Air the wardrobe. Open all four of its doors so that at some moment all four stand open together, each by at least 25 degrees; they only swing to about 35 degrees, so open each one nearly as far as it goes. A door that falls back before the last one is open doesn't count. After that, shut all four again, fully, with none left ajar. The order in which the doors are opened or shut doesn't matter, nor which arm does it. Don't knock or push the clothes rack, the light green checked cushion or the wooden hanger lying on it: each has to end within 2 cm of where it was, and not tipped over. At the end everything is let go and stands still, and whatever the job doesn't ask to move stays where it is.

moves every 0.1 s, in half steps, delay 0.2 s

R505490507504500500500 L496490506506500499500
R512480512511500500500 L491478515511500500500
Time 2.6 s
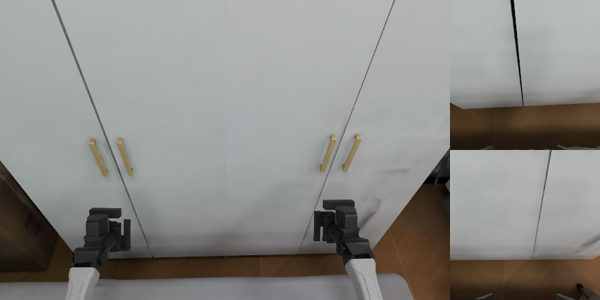C549 R584764391499565576600499503072 L404767385499568574600502500073

R522458525522500501500 L483456527522500499500
R535440535530500500500 L475438537530500500500
R540428537535498500500 L469424544538500501500
R539426540537494499500 L469420544540502502500
R537424541539492498500 L470422546538504501500
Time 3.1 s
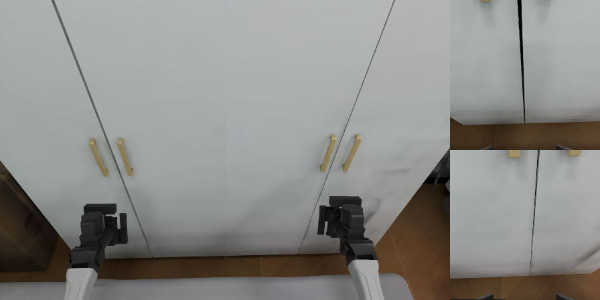C549 R589755398501551586600499499072 L401757393497553585600501503073

R535428539537492499500 L471424543538504501500
R534428538537492499500 L472426547538504501500
R535430539535492500500 L472432547536504502500
R534436542534492498500 L473438549533504501500
R533444547530492500500 L473446553530504500500
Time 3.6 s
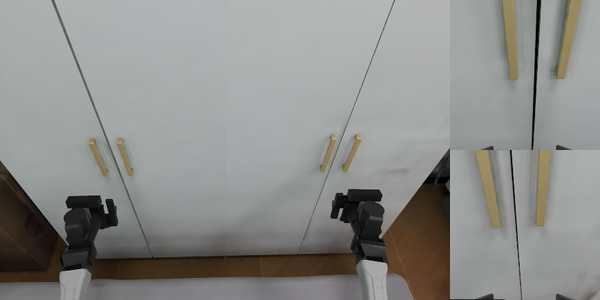C549 R600734408502517598600499499072 L393734404496517598600501504073

R526468541520492502500 L477468547521504498500
R520486535513494505500 L482486538514504496500
R509502525504494505500 L490504526505504496500
R503512516498494505500 L495514518
R501516513495496504500 L497520512494502496500
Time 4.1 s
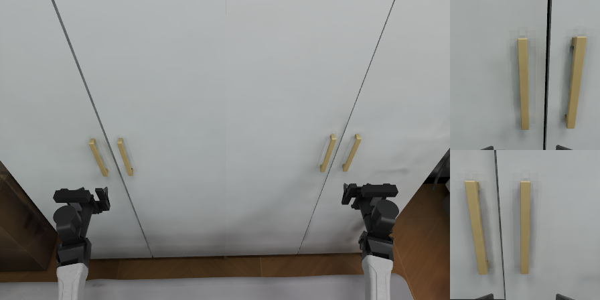C549 R605725413500500600600498500072 L389723410497499600600501503073

R502516510495498504500 L495520513495502498500
R502516510 L495520513495500498500
R503516512 L496518511
R502514510 L498512505
R502510506 L498504501
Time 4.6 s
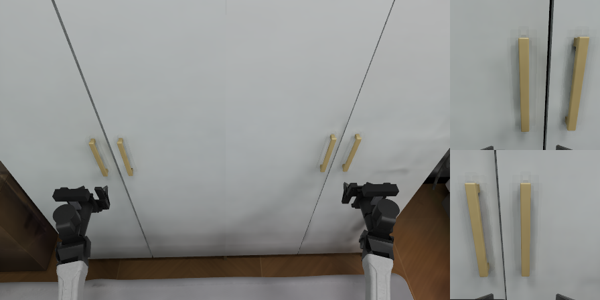C549 R605725414499501600600499501072 L389725412497501600600500503073

hold
hold
hold
hold
R500500511500500500476 L500502511498500501475
R498498520500500500476 L501502522498500501475
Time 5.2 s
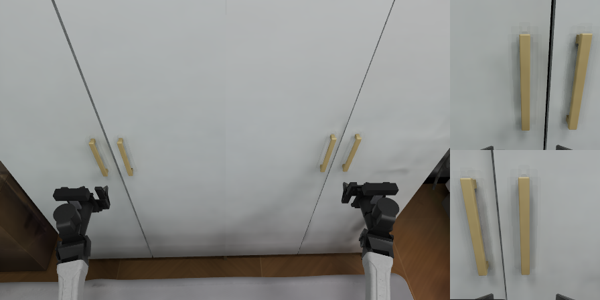C549 R605727415498502600600500502072 L389726412497501600600500503073

R498498545500500500489 L502500545500500500488
R495498563500500500508 L505498561500500500508
R494498581 L504496579
R492496591 L510494587
R495494583 L506492580
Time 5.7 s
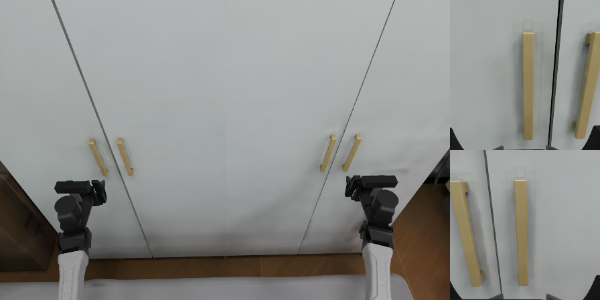C549 R605726426497503600600500503049 L388726423498502600600500502048

R498492571 L504492568
R497492549 L504490549
R498494536 L504490535
R498500520 L506494519
R497504512 L507498510
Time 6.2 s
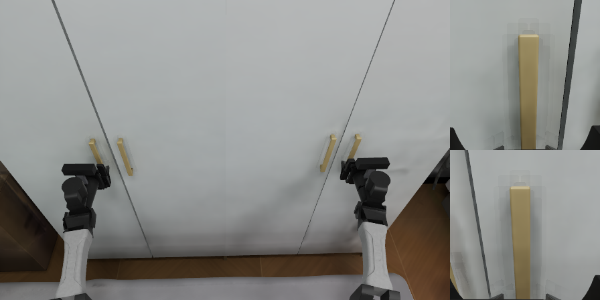C549 R605724438497501600600499503049 L388726435499502600600500501048

R496508506 L507500506
R495508504 L507500506
R495508504 L507502506
R495508504 L506504504
R495508504 L502504504
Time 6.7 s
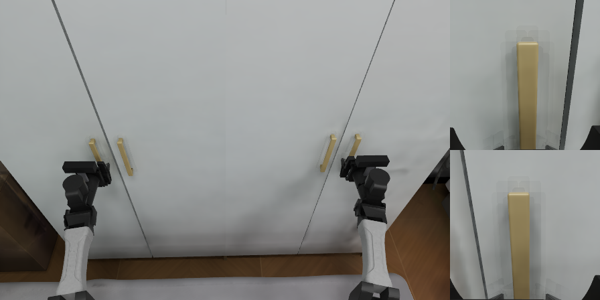C549 R605724439497501600600499503049 L389725436498501600600500502048

R499506503
R501506502
R501504502
hold
hold
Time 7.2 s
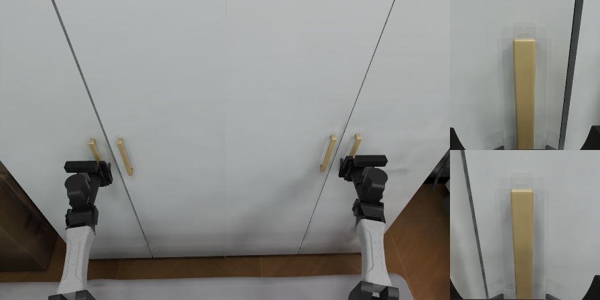C549 R605725440499502600600499501049 L389725436497501600600500503048

R500500500500498500460 L502498499500500500460
R500500500500498500460 L502500499500500500460
R500500500500498500467 L500500500500500500467
R500500500500500500486 L499500498500500500486
R502500499500500500487 L502500499500502500487
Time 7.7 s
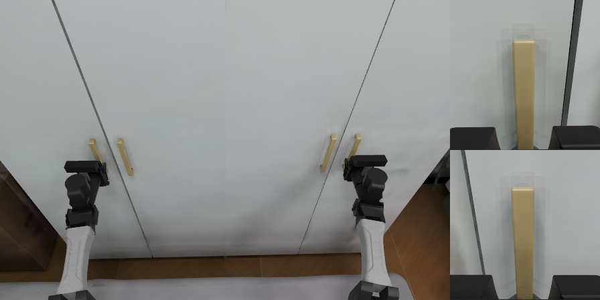C549 R604725440498502600600499502014 L389725436497501600600500503014

R502500499500500500487 L502500499500502500487
R503500488500496500490 L501500487500504500490
R502500475500494500490 L500500474500508500490
R501502447500486500490 L498500444500514500490
R504502420500480500490 L499500418500522500490
R511502390498474501490 L493502388498528501490
R516500377498470501490 L487500375500530500490
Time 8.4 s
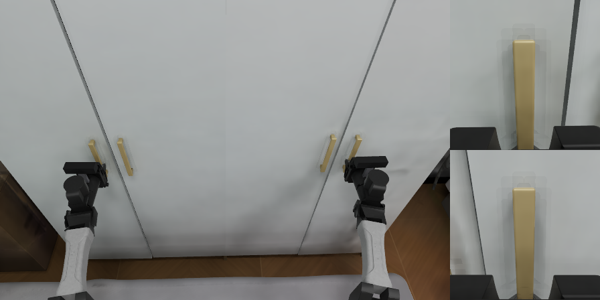C549 R605725435493501600600499507014 L389725432501501600600500499013

R526500373499470503490 L480500369500532500490
R533498370499470503490 L473498368500532500490
R540498371501472502490 L463498370499530498490
R548496374501472502490 L457498370499528498490
R549496387499478503490 L453498383501524497490
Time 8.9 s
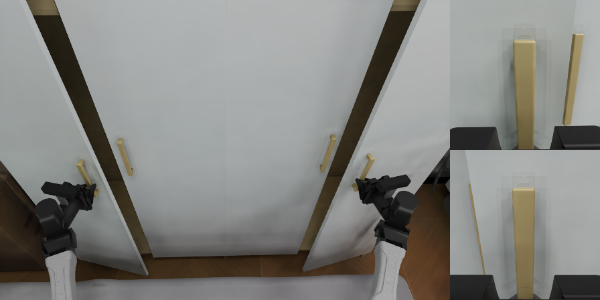C549 R611725411468501595595499532014 L384725407527502596596500473013

R548496400499482503490 L452496394501520497490
R541494423501490502490 L460496419501512497490
R532494443501496502490 L467496440501506497490
R519492463 L477494462
R511492480 L485494476501494497490
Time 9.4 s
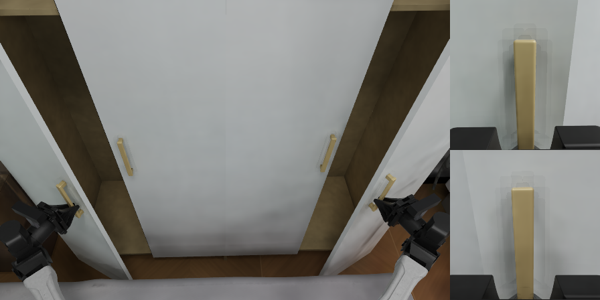C549 R619725396454501589589500546014 L377725392542501591591500458013

R505492487 L491494484501492497490
R504492489501506502490 L492494486501490497490
R504492489501506502490 L490494487501490497490
R504492489501506502490 L490494487501490497490
R504492489501506502490 L492494486501492497490
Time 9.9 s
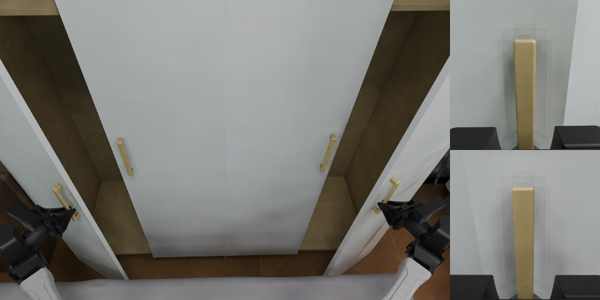C549 R620725395454501589589500546014 L377725391543501590590500457013

R503492492499506503490 L493494490499492498490
R501492493499506503490 L498494494499494498490
R500492496 L499494498
R498492496 L499494498
R498492496 L499494498
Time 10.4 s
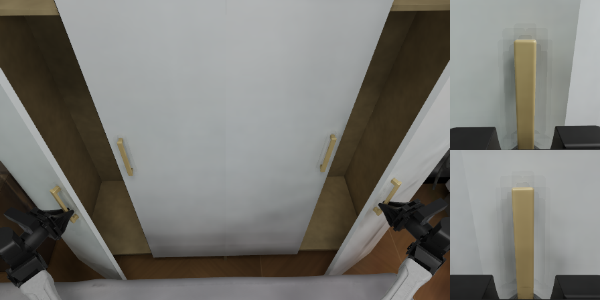C549 R620725394455501589589500545014 L376725389541501591591500459013

R498494496 L500494500
R497494499 L500494500
R497494499 L500494500
R497494499 L500494500
R497494499 L500496500
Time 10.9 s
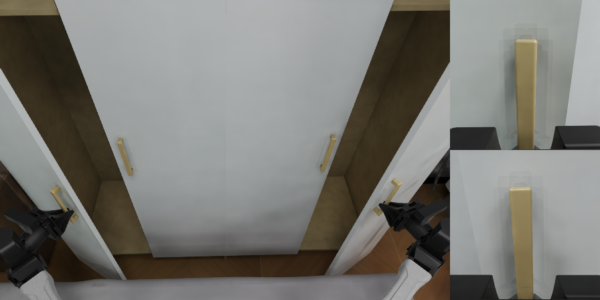C549 R621725394457501590590503543016 L375725389539501592592498461016

R497494499 L500496500
R497494499 L500496500
R497494499 L500496500
R497494499502500499535 L502496499502500499535
R497494499502500499535 L500496500502500499535
R497496499503498497529 L500498500501500502530
R499512507502492495508 L506516504498508505508
R506524513498492496500 L502522510498510505500
R506526513497492497500 L502520510501510506500
R505524511497492499500 L502518510500510504500
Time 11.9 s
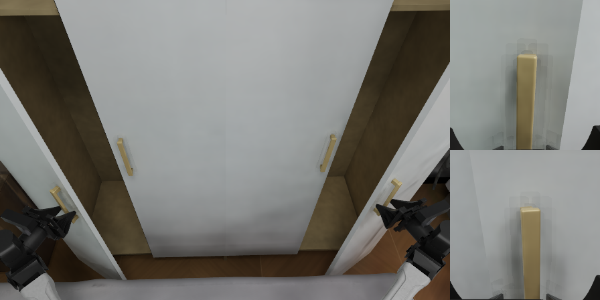C549 R620721392460499592592501540048 L375722388535500594594497465048

R501514506500494496500 L502514506499508503500
R494504502503494497500 L503510503498506501500
R506500489 L495504489
R519504479 L482502479
R519508453497506503500 L483500451499496498500
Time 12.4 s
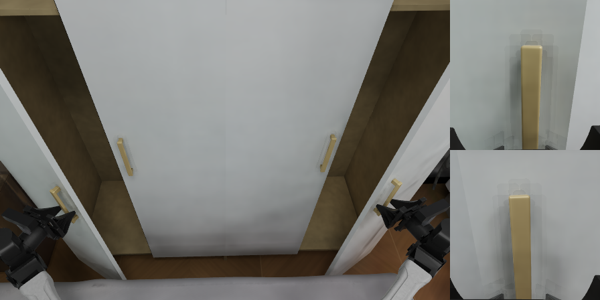C549 R621723394457500590590499543048 L374724389538500592592499462048

R515508430497512503500 L488500427499488498500
R469508424497524503500 L536500423499476498500
R422498427500532500500 L585498430500468500500
R389492461503538497500 L616494465503462503500
R384490494504540494500 L616496500504458505500
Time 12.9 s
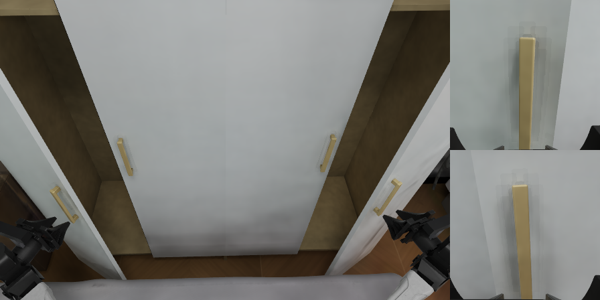C549 R616724380466501594594502534048 L382724376530501595595498470048

R402504531500544500500 L594508535499454498500
R430518554497552503500 L568520560496444495500
R458526584494558507500 L540526587493438494500
R478528599493564505500 L519530603493432494500
R506526619493566505500 L490524622494432496500
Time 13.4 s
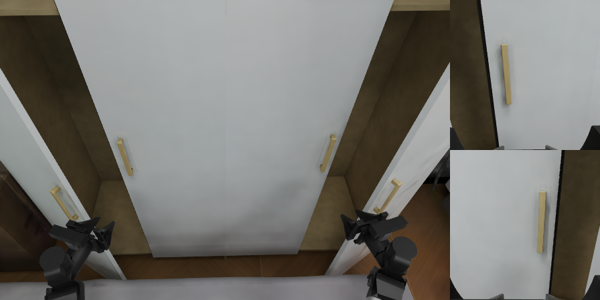C549 R585721385471499596596498529048 L413721381526498597597502474048

R524520629494564502500 L474520631495436498500
R537508635496554502500 L462504632499448498500
R536494628501542502500 L463480625504460498500
R534480623505530502500 L466470622507472497500
R524482620505520502500 L472476621507482497500
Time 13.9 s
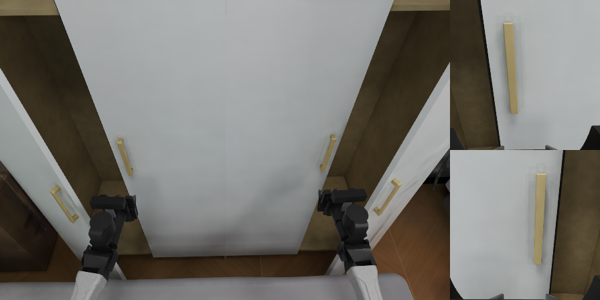C549 R581727414497504600600498503048 L415728411498504600600502501048

R518488606503512501500 L474486605504488498500
R518492592503510501500 L471488593503490497500
R515490565503508501500 L476484565504492498500
R515486546505508502500 L481482546506494498500
R517486523505508502500 L485484522504496498500
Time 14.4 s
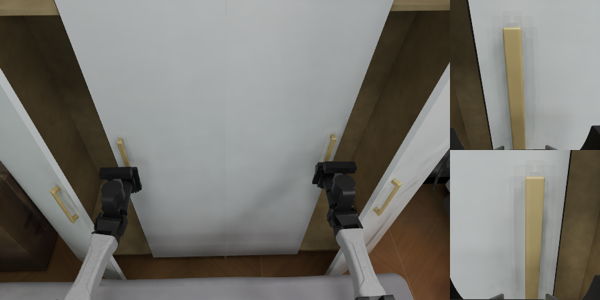C549 R582727437501504600600498499048 L413727434492503600600502508048

R517486510503506503500 L487486510503496497500
R518490505503506501500 L489488505
R517492504503506501500 L491492504
R515498504501506502500 L491496504
R515498504501506502500 L491498504
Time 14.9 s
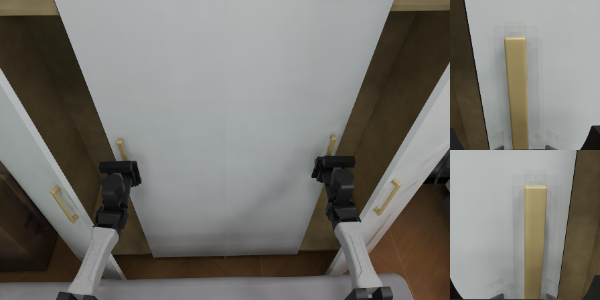C549 R582725439502502600600498498048 L412726436492502600600502508048

R512498503501506502500 L491498504
R510498502 L494498501
R504498500
hold
hold
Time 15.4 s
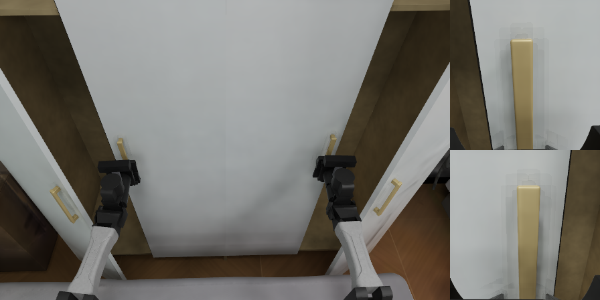C549 R584725439504502600600498496048 L411725437491502600600501509048

hold
hold
hold
R498500501501498502460 L500498500501500502460
R498500501501498502460 L500498500501500502460
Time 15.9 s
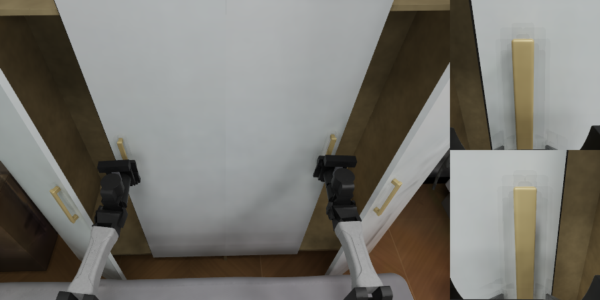C549 R584725439505502600600498495041 L411725437491502600600500509040

R498502501498498501467 L500498500501500502467
R499502498498500501486 L500500500500500500486
R500502500498500501487 L502500499500500500487
R500502500500500500487 L502500499500500500487
R499502487500502500490 L502500488500498500490
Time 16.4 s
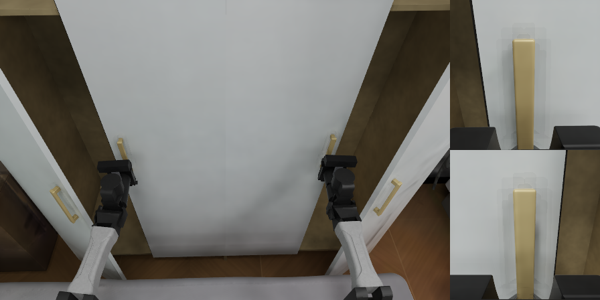C549 R584725439505502600600499495014 L411725436490502600600500510014

R498502475498504501490 L502500475500494500490
R496502445498512501490 L506500447500488500490
R496502415500518500490 L504500420500482500490
R494502385498526501490 L513500390500476500490
R489502374500528500490 L519500378500472500490
R481500371500528500490 L526498373501472502490
R474500370499528498490 L530498374501472502490
R466500371499528498490 L539498374501472502490
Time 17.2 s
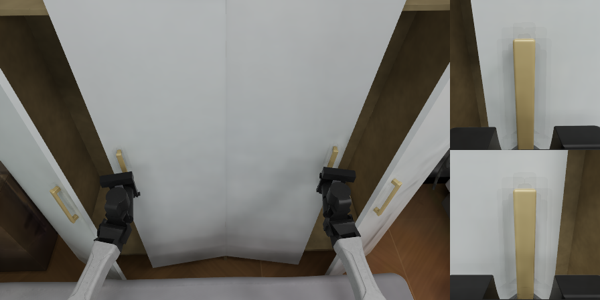C549 R582725421519502598598499481013 L413725419476502597597500524013

R460498373501528497490 L544498376501474502490
R457498386501522497490 L547496388501478502490
R455496395501518497490 L546496399499482503490
R463496420501510497490 L536496423499488503490
R471494438501506497490 L529494442501494502490
